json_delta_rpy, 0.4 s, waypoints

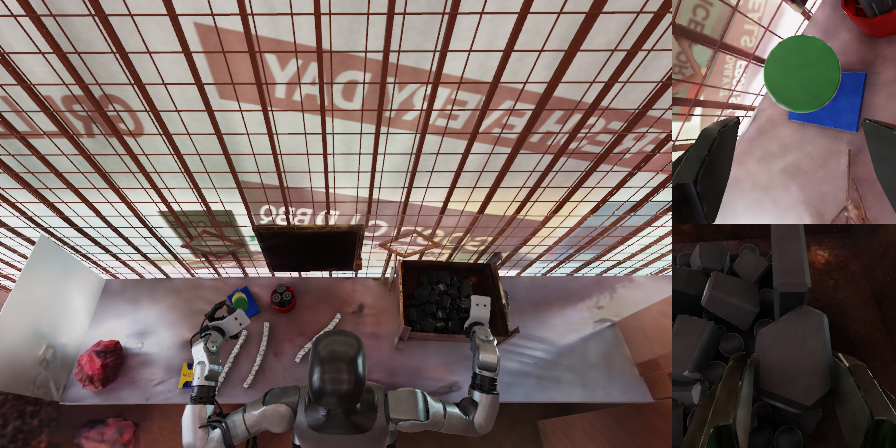R 291 -367 144, 78 -8 -62, -12 -99 -1, 38. L 251 336 161, 77 -8 -63, -57 -53 -63, 70. Camera -89 0 1191, 54 3 -84, 4 -100 -2

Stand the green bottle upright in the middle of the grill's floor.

{"right": {"position": {"x": 1.0, "y": -2.0, "z": 50.4}, "rotation": {"roll": -0.6, "pitch": 0.0, "yaw": -0.3}, "grip": 0.00}, "left": {"position": {"x": 37.9, "y": -5.2, "z": -29.8}, "rotation": {"roll": 0.1, "pitch": 0.0, "yaw": 0.1}, "grip": 0.85}}
